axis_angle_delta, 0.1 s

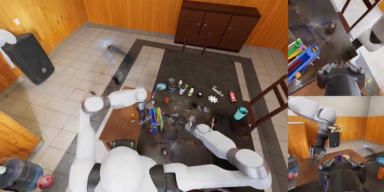R 448 -228 253, 60 76 -26, 78 -62 0, 13. L 383 -77 141, -48 -9 -87, -71 62 32, 17. Camera -119 -62 1162, 63 -1 -77, 1 -100 2

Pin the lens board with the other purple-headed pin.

right position: 0.1 -0.1 -0.3; rotation: -0.14 0.20 -0.97 0.3; gripper: 0.0
left position: 0.0 0.0 0.0; gripper: 1.8
